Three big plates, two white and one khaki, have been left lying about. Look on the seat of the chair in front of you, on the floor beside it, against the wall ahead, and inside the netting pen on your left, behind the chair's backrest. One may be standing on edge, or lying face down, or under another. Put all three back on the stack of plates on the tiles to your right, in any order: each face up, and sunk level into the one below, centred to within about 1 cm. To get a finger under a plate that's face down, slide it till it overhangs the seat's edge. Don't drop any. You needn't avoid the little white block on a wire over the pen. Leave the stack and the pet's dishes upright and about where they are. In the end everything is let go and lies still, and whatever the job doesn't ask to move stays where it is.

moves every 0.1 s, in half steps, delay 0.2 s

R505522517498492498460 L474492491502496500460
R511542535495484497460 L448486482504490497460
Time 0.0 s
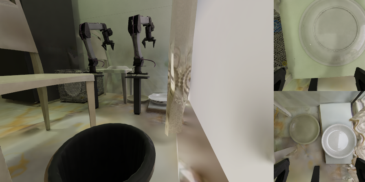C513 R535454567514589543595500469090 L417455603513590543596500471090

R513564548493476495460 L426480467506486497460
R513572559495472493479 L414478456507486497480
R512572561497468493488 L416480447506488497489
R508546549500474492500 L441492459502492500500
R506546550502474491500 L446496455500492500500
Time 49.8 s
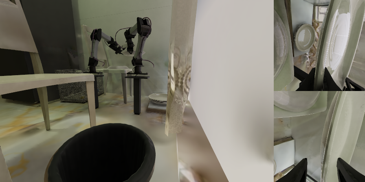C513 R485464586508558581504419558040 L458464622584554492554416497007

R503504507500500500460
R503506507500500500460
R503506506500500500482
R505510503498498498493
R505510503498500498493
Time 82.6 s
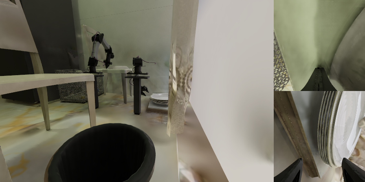C513 R533587571572558463552418475053 L396511631475597506595526483000

R507488505 L493516493494500503500
R505492505 L493516493494500503500
R503496504 L493516493494498503500
R501498504 L493514493494498503500
R499498504 L491516494494498503500
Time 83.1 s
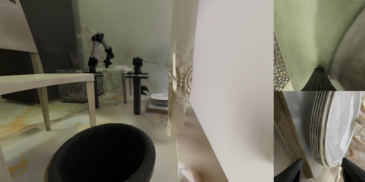C513 R534585571576554463550416479053 L396511631475597506595526483000

L493516493494498503500
L493516493494498503500
L491514494494498503500
L491514494494500503500
L493514493494500503500
L493516493494498503500
L491514494494498503500
L493514493494498503500
L493516493494498503500
L493516493494498503500
L491516494494498503500
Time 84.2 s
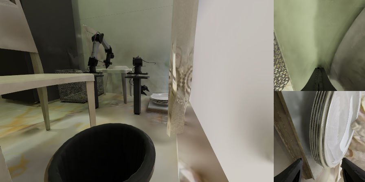C513 R535584572576554463549416478053 L396511631475597506595526483000

R520520488 L491516494494500503500
R540540476 L493514493494498503500
R542542475 L493516493494498503500
R546548475 L491514494494498503500
R548554472498492498500 L491516494494498503500
R548558466496492499500 L491516494494498503500
R550558462494492499500 L493516493494498503500
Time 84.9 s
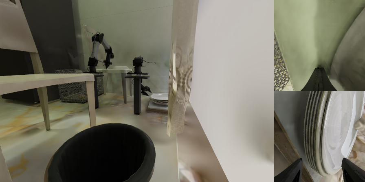C513 R541587569573556462550417474053 L396511631475597506595526483000

R541550470493492497500 L493514493494498503500
R532544473493492497500 L491514494494498503500
R518534476493492497500 L491514494494498503500
R509524482493492497500 L493514493
R503520485495492497494 L493516493494498503500
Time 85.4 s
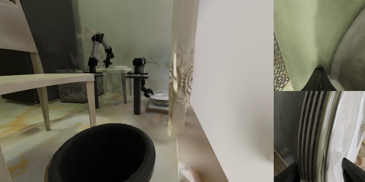C513 R549594566573557462551418474053 L396511631475597506595526483000

R501518484493494497494 L491516494494498503500
R501518484493494497488 L491514494494498503500
R500516482493494495488 L491516494494500503500
R500512482493496495488 L493516493494498503500
R503506483493496495489 L493516493494498503500
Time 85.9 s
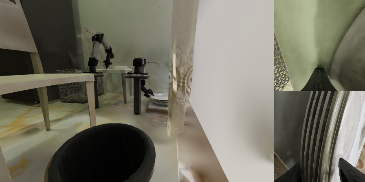C513 R550595566573557463551418474044 L396511631475597506595526483000

R502502487495498497492 L491516494494498503500
R502502487496500499494 L491514494494498503500
R502502487496500499494 L493514493494498503500
R497502494498500498504 L493516493494498503500
R492500502 L493516493494498503500
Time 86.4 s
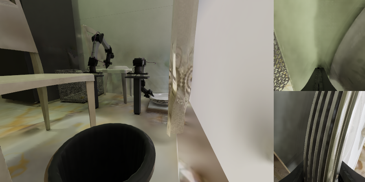C513 R550596565575556464551417477036 L396511631475597506595526483000

R485500509 L491514494494500503500
R482500514 L491516494494500503500
R484502513 L491514494494498503500
R481502518 L491516494494498503500
R478502523503502506500 L493516493494498503500
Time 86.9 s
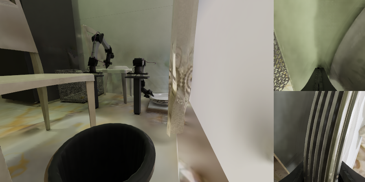C513 R550596565576553463549415478036 L396511631475597506595526483000

R475502527503500506500 L493514493
R475502529503500507500 L493516493494498503500
R472502532505500507500 L491516494494498503500
R470504536506498509500 L491516494494498503500
R470504536508498509500 L491514494494498503500
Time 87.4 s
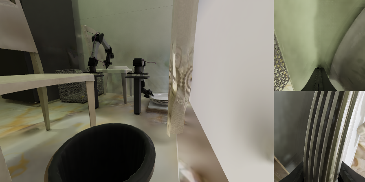C513 R550596565576551460547414480035 L396511631475597506595526483000

R470504536508498509500 L493514493494498503500
R470504536508496509500 L491516494494498503500
R470504536508496511500 L493514493494498503500
R470504536508496511500 L493514493494498503500
R470504536508496511500 L493514493494498503500
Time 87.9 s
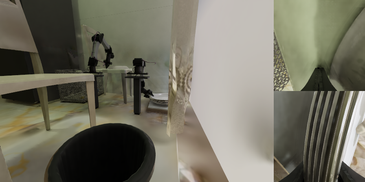C513 R550596565577550459546413480035 L396511631475597506595526483000

R472504536508496511500 L493516493494500503500
R476504535510498510500 L493516493494500503500
R480504532510498510500 L491514494494498503500
R484504532510500510500 L491516494494498503500
R488504531510500508500 L491516494494498503500
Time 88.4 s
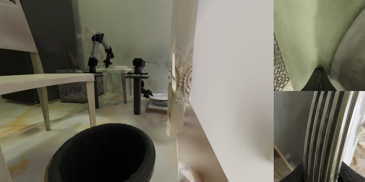C513 R548596565577550460546413481035 L396511631475597506595526483000

R490502531510500508500 L493516493
R490502531510500508500 L491516494494498503500
R490502531510500508500 L493514493
R489502529510500508500 L493516493494498503500
R489502529510500508500 L491514494494498503500
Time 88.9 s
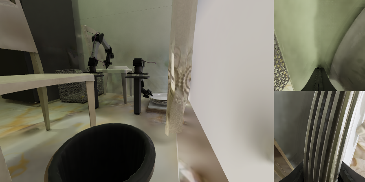C513 R547596566577550461546413481035 L396511631475597506595526483000

R489502529510500508500 L491514494494498503500
R489502529510500508500 L493516493494498503500
R490502531510500508500 L493516493494498503500
R489502529510500508500 L493514493494498503500
R489502529510500508500 L491514494494498503500
R496502513510500508500 L491516494
R503500495510500508500 L491516494494498503500
R504500497510500508520 L491514494494498503500
R504500501507504507520 L491516494494498503500
R507498507507506503513 L493516493494498503500
R513492506506506499500 L493514493494498503500
R515490503506506497500 L493516493494500503500
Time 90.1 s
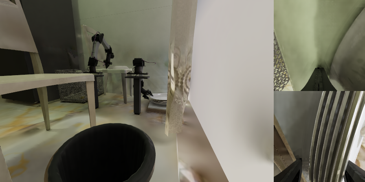C513 R546597565575554463551416481054 L396511631475597506595526483000

R516488501504506497500 L491514494494498503500
R498476509504504497500 L491516494494498503500
R479464516 L491516494494498503500
R459446522 L493516493494498503500
R443436521 L493514493
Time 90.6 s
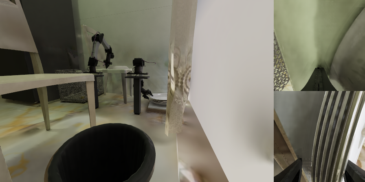C513 R545596567575555464551417479054 L396511631475597506595526483000

R451410512498508500494 L491516494494498503500
R469390498499512504494 L491516494494498503500
R501394471497514505488 L493514493494498503500
R520412455497512505488 L491516494494498503500
R540452433496512503488 L493514493494498503500
